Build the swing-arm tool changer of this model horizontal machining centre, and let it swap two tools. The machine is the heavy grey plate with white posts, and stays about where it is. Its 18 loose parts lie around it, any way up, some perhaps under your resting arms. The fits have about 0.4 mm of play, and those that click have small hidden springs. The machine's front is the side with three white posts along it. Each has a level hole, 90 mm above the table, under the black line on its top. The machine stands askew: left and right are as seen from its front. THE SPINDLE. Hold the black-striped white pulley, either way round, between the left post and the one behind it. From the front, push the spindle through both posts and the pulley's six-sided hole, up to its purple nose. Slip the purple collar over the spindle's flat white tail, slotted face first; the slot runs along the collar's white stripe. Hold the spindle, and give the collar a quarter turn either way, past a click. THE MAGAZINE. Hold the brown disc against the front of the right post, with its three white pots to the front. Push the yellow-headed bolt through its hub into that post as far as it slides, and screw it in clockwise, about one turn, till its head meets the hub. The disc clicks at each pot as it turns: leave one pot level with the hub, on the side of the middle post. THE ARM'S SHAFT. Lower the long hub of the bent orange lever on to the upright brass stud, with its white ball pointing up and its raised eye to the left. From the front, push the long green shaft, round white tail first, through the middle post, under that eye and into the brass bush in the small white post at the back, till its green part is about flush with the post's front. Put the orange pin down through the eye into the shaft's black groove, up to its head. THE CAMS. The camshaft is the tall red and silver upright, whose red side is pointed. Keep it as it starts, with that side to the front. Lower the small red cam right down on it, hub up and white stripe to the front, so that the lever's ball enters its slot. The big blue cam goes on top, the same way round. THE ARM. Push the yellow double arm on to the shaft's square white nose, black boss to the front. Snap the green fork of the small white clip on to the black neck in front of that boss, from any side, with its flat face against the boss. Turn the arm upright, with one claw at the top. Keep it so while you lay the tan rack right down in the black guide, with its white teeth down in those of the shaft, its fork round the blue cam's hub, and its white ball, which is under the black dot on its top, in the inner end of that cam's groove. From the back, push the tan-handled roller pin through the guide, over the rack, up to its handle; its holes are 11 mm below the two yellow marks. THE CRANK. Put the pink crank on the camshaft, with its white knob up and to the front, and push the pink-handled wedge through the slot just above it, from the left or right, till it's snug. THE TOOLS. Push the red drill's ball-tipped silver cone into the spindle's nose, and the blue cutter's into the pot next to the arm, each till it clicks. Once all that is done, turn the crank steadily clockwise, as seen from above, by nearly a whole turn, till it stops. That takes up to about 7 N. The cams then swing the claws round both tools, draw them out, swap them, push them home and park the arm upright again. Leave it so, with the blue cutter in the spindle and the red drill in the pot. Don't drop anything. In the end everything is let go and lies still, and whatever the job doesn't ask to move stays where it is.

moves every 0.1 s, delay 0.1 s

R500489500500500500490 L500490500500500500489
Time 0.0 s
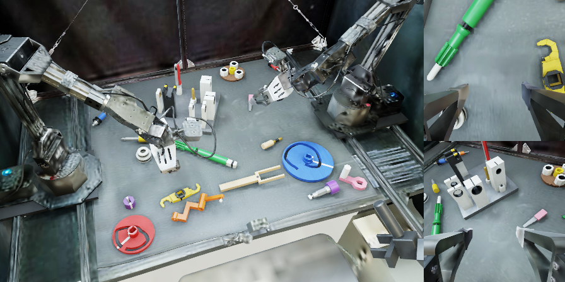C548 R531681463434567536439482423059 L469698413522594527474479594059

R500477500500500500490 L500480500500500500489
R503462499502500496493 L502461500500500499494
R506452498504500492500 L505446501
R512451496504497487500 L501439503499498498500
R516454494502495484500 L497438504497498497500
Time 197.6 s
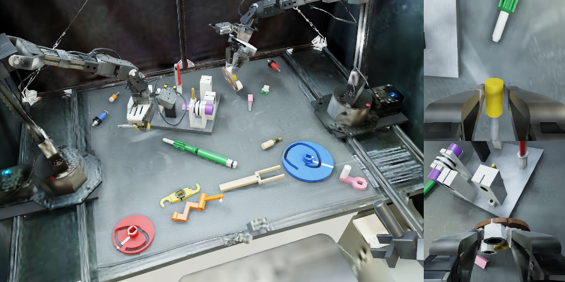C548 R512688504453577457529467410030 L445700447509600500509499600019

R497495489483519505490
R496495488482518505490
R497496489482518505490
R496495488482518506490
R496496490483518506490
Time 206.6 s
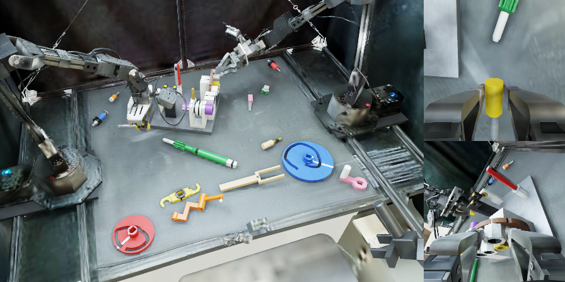C548 R499682495413537466490421440030 L445700448509600500509499600019

R502500501
R501500502
R501500502
R502501501
R502501501
R501500502
R501500502
R502501501
R502501501
R501500502
R501500502
R502501501
R502501501
R501500502
R501500502
R502501501
R502501501
R500501502
R499501502
R499502501
R499501501
R499501501
R500502502
R500502502
R499502501
R499502501
R499502501
R499502501
R500502502
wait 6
R499500501
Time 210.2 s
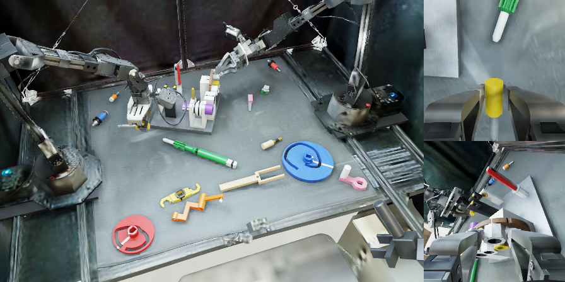C548 R499683495413537467490421440030 L445700448509600500509499600019

hold
hold
R499499501
R499498500
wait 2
R500500500
R501500499
hold
R502500499
R502501499
R503501499
R503501498
R504502498
R504502499
R504502499
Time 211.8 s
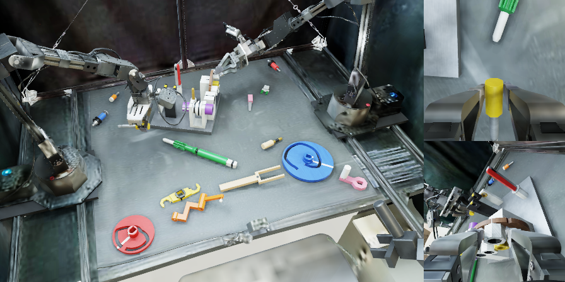C548 R499683495413536467490421440030 L445700448509600500509499600019

R503501498
R503501498
R503501499
R503501498
R504502498
R503502498
R502501499
R502500499
R502500499
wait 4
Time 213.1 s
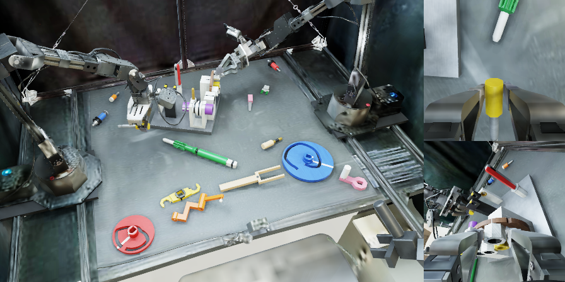C548 R500684495413537467489421440030 L445700448509600500509499600019

hold
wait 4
L504490502501500501490
L509480504503501502490
L516464508505502503490
L523452509506503504490
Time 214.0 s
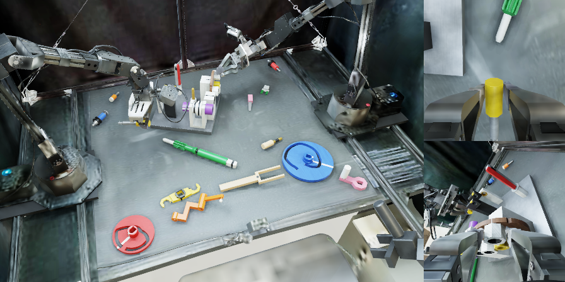C548 R500683495413536467490421440030 L447694449507600502509497600019

L526448511508502504490
L527448512509502505490
L529457514511501506490
L533464516512500506490
L536476517514500505490
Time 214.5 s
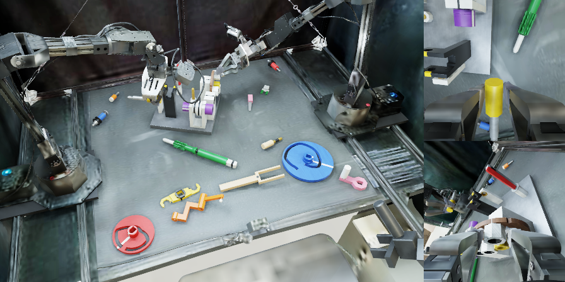C548 R500683495413536467490421440030 L459674455500599516511484598019

L537483518515500505490
L531490514513500504490
L531494515513500503490
L535496517515501501490
L535497516515501501490
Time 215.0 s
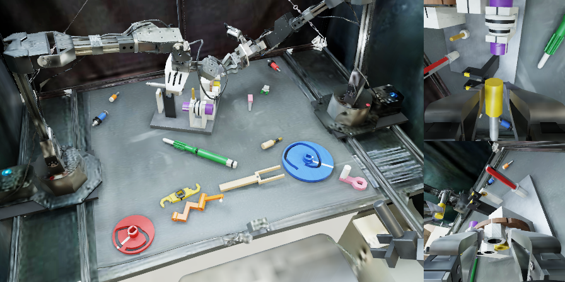C548 R500683495413536467490421440030 L474670462495594535512466593019

L537496516516501500490
L539496517516501500490
L536495516516501499490
L537495516516502498490
L539494517517502497490
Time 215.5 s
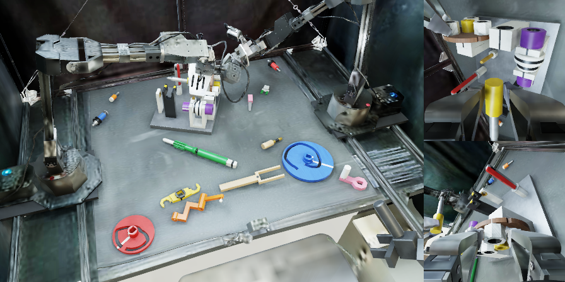C548 R500683495413537467490421440030 L489670468495584554513447583019

L537494516515502497490
L537493515516503497490
L538493517517503496490
L535493515515503496490
L536496515516503495490
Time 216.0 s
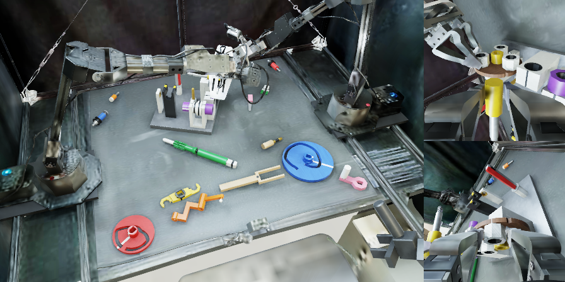C548 R500683495413537467490421440030 L506671476500569573514428568019

L538498516517502494490
L533498512515502495490
L532502511514503494490
L533506513514503493490
L529506511513503493490
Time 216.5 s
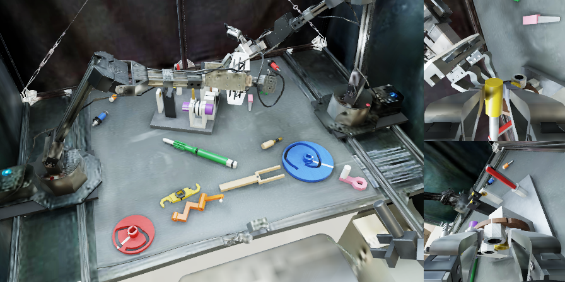C548 R500683495413537467490421440030 L518675481506555584511416554019

L526511511512503493490
L524514510511504493490
L520511508509503494490
L515509508508503495490
L511507508507502495490
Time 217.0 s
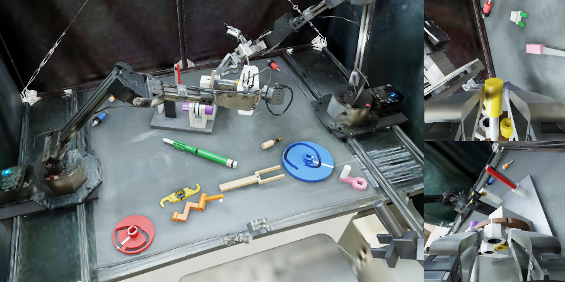C548 R500683495413537467490421440030 L527685485512543589508410542019

L510506508505502495490
L508504507504501496490
L505498506504501497490
L501495507503500497490
L499495508502500497490
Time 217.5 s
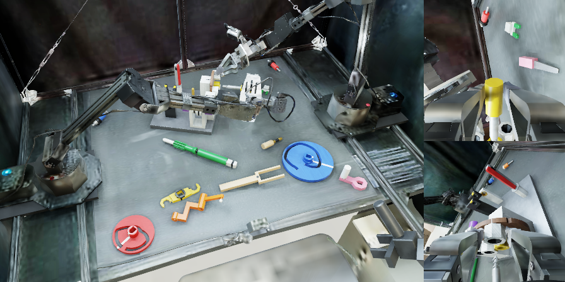C548 R500683495413537467490421440030 L530690486516539591507408539019

L497497508
L496498507
L496497506
L496497505
L497498505
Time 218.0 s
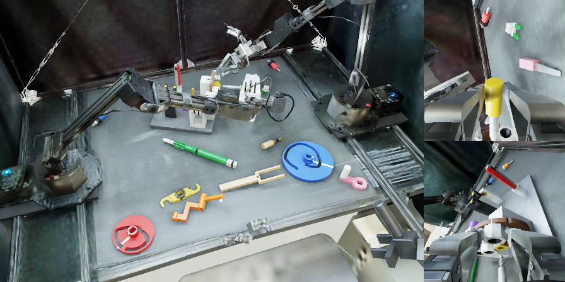C548 R500683495413537467490421440030 L530692488517539591506408539019

L496497505
L497496505
L497496505
L497495504
L497494503
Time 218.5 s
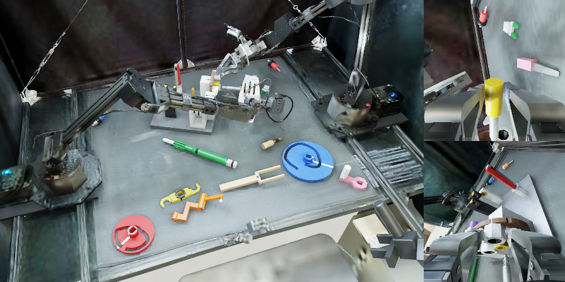C548 R500683495413537467490421440030 L530693489517539591506408539019

L497493503
L498493503
L498492503
L498492503
L498492503
L498492503
L498492503
L498493503
L499493502
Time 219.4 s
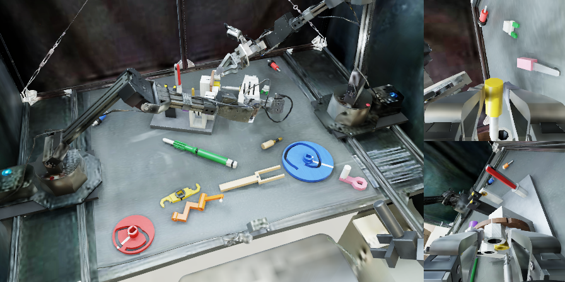C548 R500683495413537467490421440030 L529693489517538591506408538019

L499493501
L500493500
L500493500
L501492500
L501492500
L501492500
L501492500
L501492500
L501492500
L501493500
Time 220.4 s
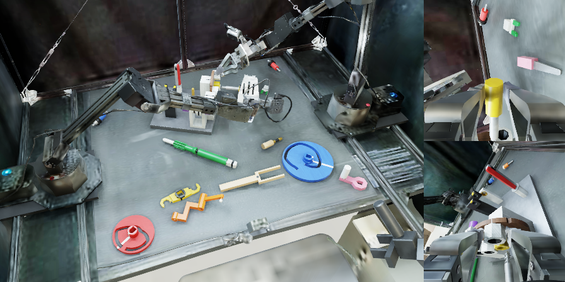C548 R500683495413537467490421440030 L529693489517538591505408538019

L501495500
L501497500
L501498500
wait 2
R499501500
R498500500
R498501501
R497501502
R497501502
R497501502
R497501502
R497501502
R498501501
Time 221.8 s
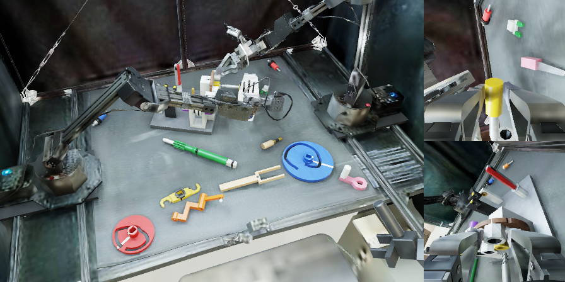C548 R500683495413536467490421440030 L529692489517538591505407538019

hold
L498501500
L498501501
L497500501500500501490
L495501502500501502490
L495501502
L496501502
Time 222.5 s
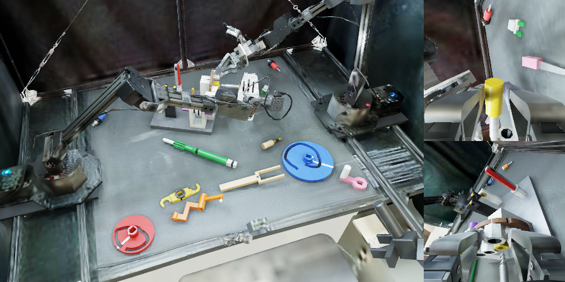C548 R499683495413537467489421440030 L529691490517538591505407538019

L497503501
L497503501
L497503501
L497503501
L497503501
L497502501
L498502501
L498502501
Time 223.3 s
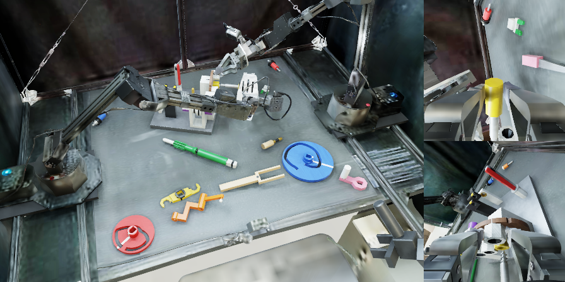C548 R499683495413537467489421440030 L528692490517538591506407537019

L498502501
L498502501
L498502501
L498502501
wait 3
L499500500
hold
L498500500
